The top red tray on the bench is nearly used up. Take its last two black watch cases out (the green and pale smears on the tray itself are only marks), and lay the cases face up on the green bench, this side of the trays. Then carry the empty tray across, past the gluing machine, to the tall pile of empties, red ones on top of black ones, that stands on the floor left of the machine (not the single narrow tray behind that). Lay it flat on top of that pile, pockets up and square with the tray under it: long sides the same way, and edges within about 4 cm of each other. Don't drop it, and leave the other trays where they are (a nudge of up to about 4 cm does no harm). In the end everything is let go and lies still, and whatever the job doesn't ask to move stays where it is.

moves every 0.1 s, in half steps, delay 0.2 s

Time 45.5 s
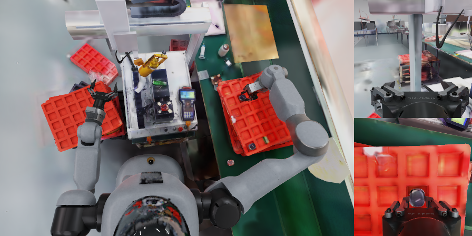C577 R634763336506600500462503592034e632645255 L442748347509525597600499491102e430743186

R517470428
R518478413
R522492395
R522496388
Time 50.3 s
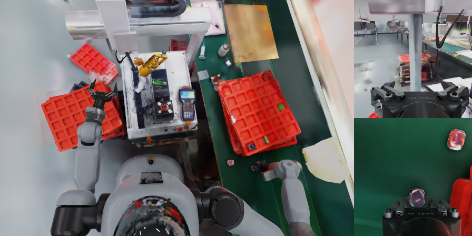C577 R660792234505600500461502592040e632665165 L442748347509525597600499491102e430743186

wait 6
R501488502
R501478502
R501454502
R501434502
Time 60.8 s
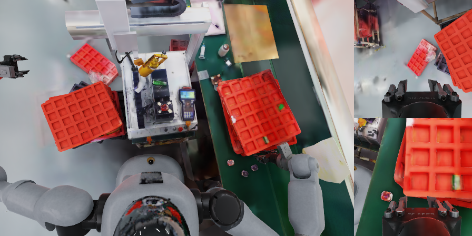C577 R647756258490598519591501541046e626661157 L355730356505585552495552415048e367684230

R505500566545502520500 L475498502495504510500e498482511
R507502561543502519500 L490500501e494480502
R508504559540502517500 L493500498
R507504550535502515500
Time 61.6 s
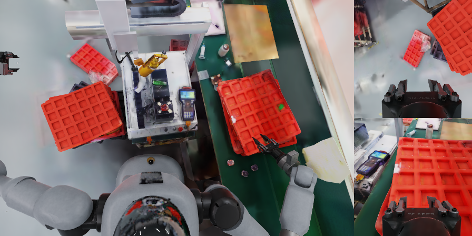C577 R649755281472570565592500540046e622681155 L349729356500587549487549413048e367681234

Le496488495
L495500498
hold
hold
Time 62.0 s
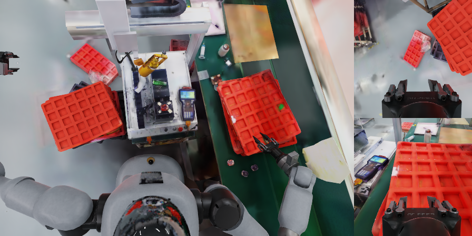C577 R650756282471568567592500540046e622683156 L349729356500587549487549414048e367680234

hold
hold
hold
hold
hold
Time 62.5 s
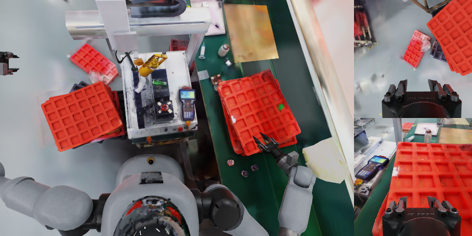C577 R649756282470568567592500540046e622683156 L349730356500587549487549414048e367680234

R499504503
R498510505
R495520510
R494530513
R494532513
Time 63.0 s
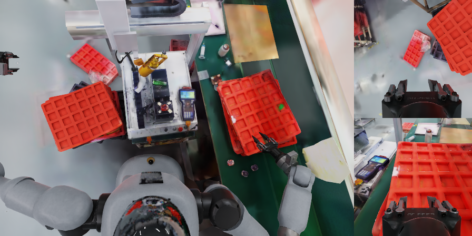C577 R648758283470568567592501540046e622684157 L349730356500587549487549414048e367680234

R496530512
R497526510
R498522507
R501516502
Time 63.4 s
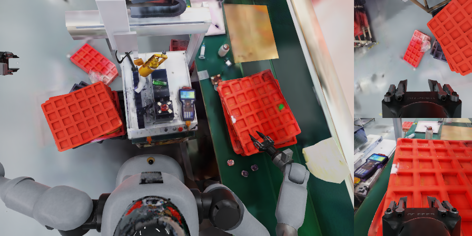C577 R647763285470568567592501540046e623686159 L349729356500587549487549414048e367680234

R501510502
R501506502499500498460
R501502502499500498460
R500500500500500500464
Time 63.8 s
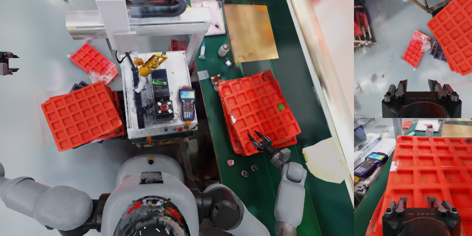C577 R647766286470568567592501540037e624687160 L349729356500587549487549414048e367680234

R499500498500500500482
R499500498500500500483
R499500498500500500483
hold
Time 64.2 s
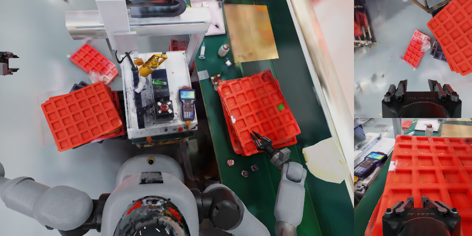C577 R647766286470568567592500540018e624686159 L349729356500587549487549414048e367680234

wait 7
R498486501
R494474502
R489446506
R486424509
R489432510
R492452507
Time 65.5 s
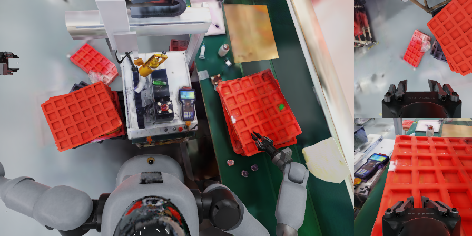C577 R645757286470569566592501540018e623685157 L349729356500587549487549414048e367680234

R497476503
R501488504
R501494504
R503496503
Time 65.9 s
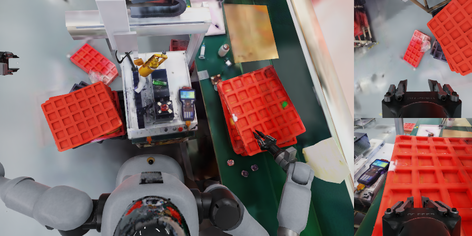C577 R644752286470568567591501540018e622683156 L349729356500587549487549414048e367680234

R504496505
R504496505
R501496504
R501496504
R501496504
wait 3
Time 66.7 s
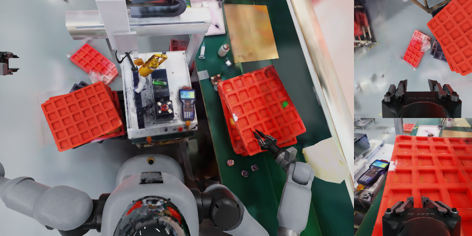C577 R644751287470568567592500540018e622683156 L349729356500587549487549414048e367680234

hold
R494494502502496499490 L501500497
R487488507504492499490 L500500494
R474474511509484497490 L499498485497500499500
R464464517514476497490 L499498479
R449450524520468495490 L496496472497500499500
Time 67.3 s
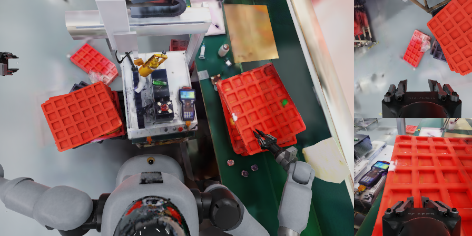C577 R642748288467566568589498545018e623683157 L349729355501588548488548413048e366679232

R442440529523462494490 L497494467
R434436530525458493490 L498492465496500499500
R430436531526458491490 L497492463
R425442527526460489490 L498494465496500499500e489468468
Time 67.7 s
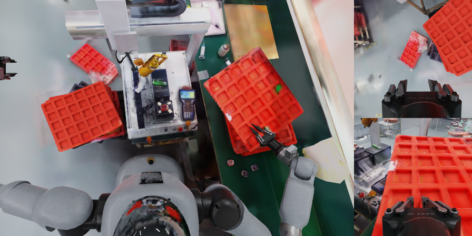C577 R629736294451557567574486566018e626684161 L347729348501589546489546412048e364676227

R417448523528460488490 L495494462496498501500e489466470
R407456518527460486490 L497494463496498501500
R400464512527460482490 L499496462494500500500
R393466511527460482490 L500494464
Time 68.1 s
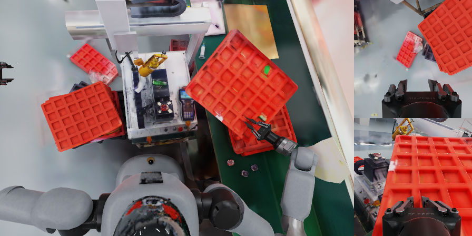C577 R613725299438549561551465579018e629685167 L346728341500590544490544411048e363670221

R393466511527462482490 L497494463496500499500
R391468509527464482490 L497494461
R388468506528464484490 L499498462496500499500
R380476503522470486490 L497498461494500500500
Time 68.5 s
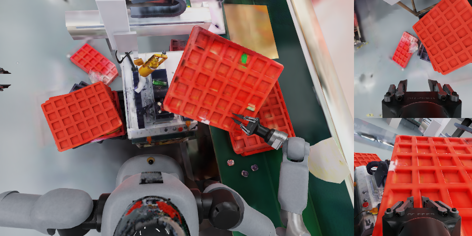C577 R592717302429547553522443579018e632685172 L346726333501591541491541409048e361665215

R377482501517476488490 L499498462
R366490495510482492490 L499498460494500500500
R359494493505486496490 L496498459494500500500
R352500489501490497490 L499498460
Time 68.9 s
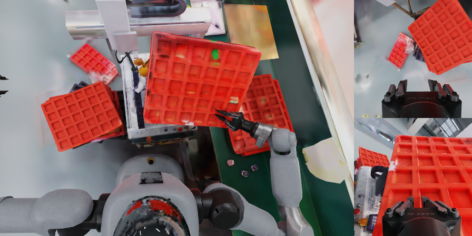C577 R568713303425547548504432573018e636684178 L344725326501592538492538408048e361659209

R349504488499494498490 L496496459496500499500
R347506482497494499490e531462576 L499498460494500500500
R348506480497494499490e539434609 L499500462494500500500
R349506482499494496490 L499498460
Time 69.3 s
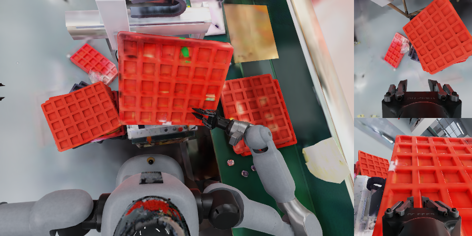C577 R539713303425547546501432573018e641675192 L343724318501593536493536407048e362653204

R350512477497492497490 L499498460496500499500
R351514475496490495490 L499498460494500500500
R355520475495492493490 L499500462494500500500
R354518478498492494490 L499498460494500500500
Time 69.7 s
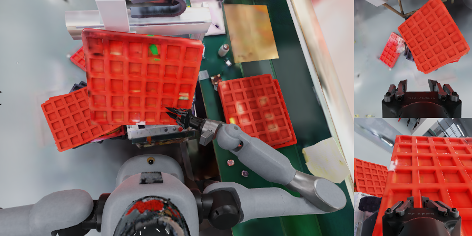C577 R509713303424548545501432573018e641653226 L342723310501594533494533406048e363647199

R352514478499492496490 L499498460
R351510481499492496490 L499496460496500499500e512460481
R350506485501492497490 L499496460494500500500e513460483
R354504489500494500490 L497496463494500500500
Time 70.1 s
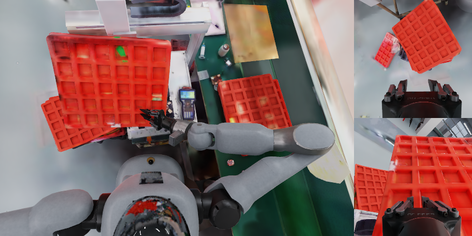C577 R481715300425551542497434575018e620639267 L341722302501595530495530405048e364641194

R358506489497496499490 L500496464
R375516483491498499490e363514574 L497498461496500499500
R389524476485498499490e379516554 L499496460495500498500
R417546464474498499490 L506498462495500498500
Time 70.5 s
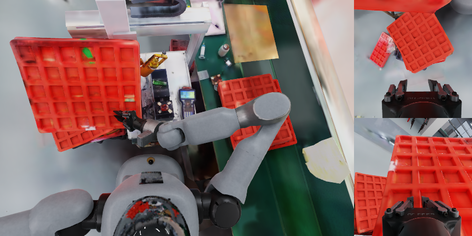C577 R453718297425554538494437577018e593643289 L340721295501596527496527404048e367635191

R434558458466500499490 L509500461494500500500e515466484
R455572446457502498490 L533508463494500500500e516464486
R463576439453504498490 L550514463491498499500
R471580438451504499490 L581524465489498498500
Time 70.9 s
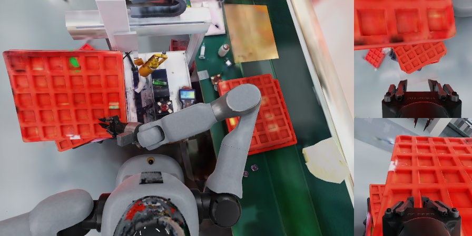C577 R439729287426562524493457590018e578651296 L342720287501597524497524403048e370630187

R470578441453502500490e470558506 L596530466489498500500
R477566453461502499490e472542506 L614536463489500498500
R483558464470502498490 L621536465487500498500
R489540476478502499490 L623536464487500498500
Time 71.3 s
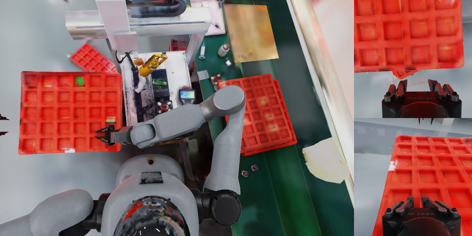C577 R434745275427568503495489599018e572662298 L358725281501599517501517401048e372625185

R494530483485502499490 L626534466489500498500e501486515
R497514492494500500490e486490503 L621534465489500498500e497492522
R499508498e486480503 L616532467489500498500
R503504501 L601528473490500497500
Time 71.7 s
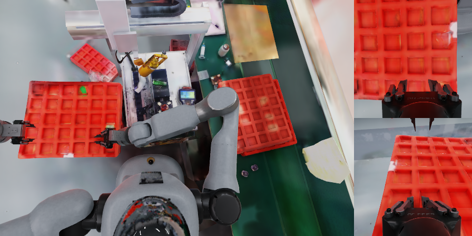C577 R432751271427568496496501600018e570667298 L381732274501600509504509400048e372624187

R503504501 L583522477491500499500
L556514484
L538510488
L520504495
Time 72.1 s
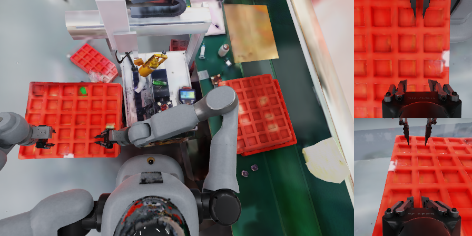C577 R432751271427568496496501600018e568665298 L397737270502600503506503400048e370626191

Re494490502 L510502499
Re494490500
hold
hold
